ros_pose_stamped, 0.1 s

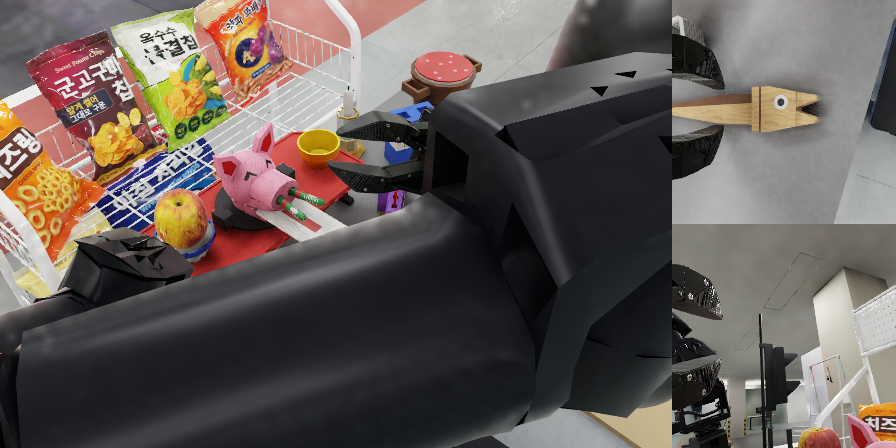R 328 -9 291, 53 78 34, 8 35 -93, 39. L 392 278 18, 22 5 -97, -22 98 0, 41. Camera -13 426 726, 44 -55 -71, -78 -62 0
right_pose: {position: {x: 0.3282, y: -0.0095, z: 0.2911}, orientation: {x: -0.539, y: 0.205, z: -0.192, w: 0.794}}
right_gripper: {position: 0.0389}
left_pose: {position: {x: 0.3921, y: 0.2777, z: 0.0178}, orientation: {x: -0.108, y: 0.988, z: 0.011, w: 0.113}}
left_gripper: {position: 0.0414}

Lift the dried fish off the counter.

right_pose: {position: {x: 0.3280, y: -0.0094, z: 0.2910}, orientation: {x: -0.539, y: 0.204, z: -0.192, w: 0.794}}
right_gripper: {position: 0.0400}
left_pose: {position: {x: 0.3902, y: 0.2779, z: 0.0158}, orientation: {x: -0.112, y: 0.987, z: 0.015, w: 0.113}}
left_gripper: {position: 0.0000}
